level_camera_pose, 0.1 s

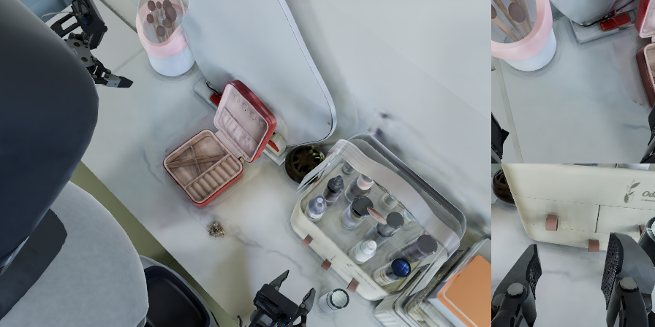R 101 887 101, 57 19 80, 81 -1 -58, 51. L -261 796 541, 71 58 40, 50 -1 -87, 121. Camera 1021, 0 93 36, 100 0 0
R525722275557519580581499442051 L435699385571558540550499413121

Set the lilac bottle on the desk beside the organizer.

R526714288552522582584500446052
